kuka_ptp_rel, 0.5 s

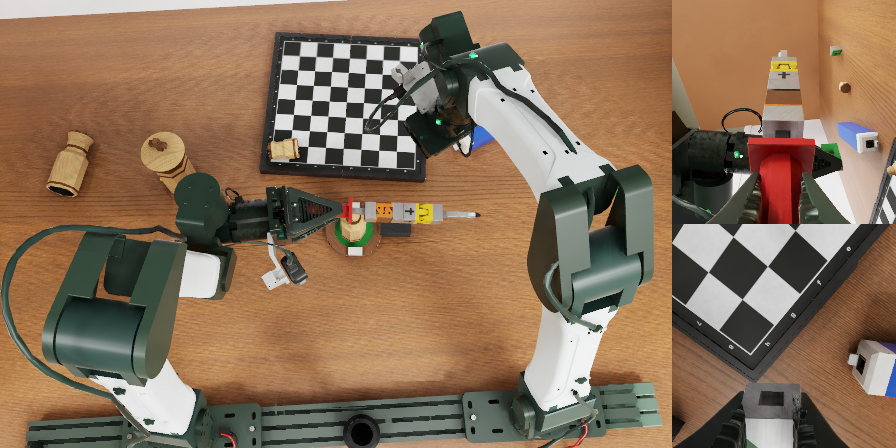R joints 14 117 94 -56 -3 -17, 419 -133 101, 18 9 -98, 52 -85 2, 24. L joints -12 106 28 73 75 102, 284 26 158, 7 -100 -2, 12 3 -99, 20. Camera 8 26 895, 33 0 -94, -5 -100 -1

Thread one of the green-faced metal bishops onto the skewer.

R: PTP_REL {A1 -8.12, A2 -4.25, A3 -1.26, A4 -4.44, A5 -5.20, A6 -28.52}
R: GRIP(0.0)
L: GRIP(0.0)
